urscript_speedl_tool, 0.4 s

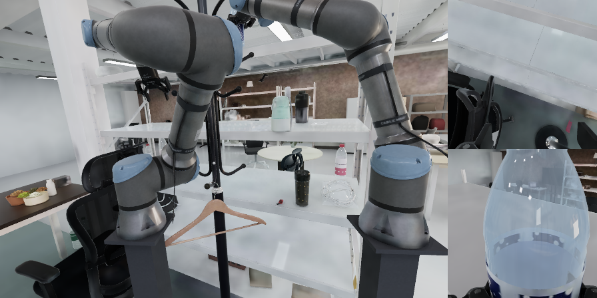R 92 -382 1218, -29 29 91, 95 -1 30, 70. L -303 -34 987, 6 88 47, 99 -1 -12, 87. Camera 588, -1 21 98, 100 7 0

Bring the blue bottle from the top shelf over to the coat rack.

speedl(in_tool([-0.013, -0.009, -0.059, 0.07, 0.00, -0.02]), a=5) # right
rq_move(167) # right
speedl(in_tool([0.000, 0.000, 0.000, 0.00, 0.00, 0.00]), a=5) # left
rq_move(1) # left
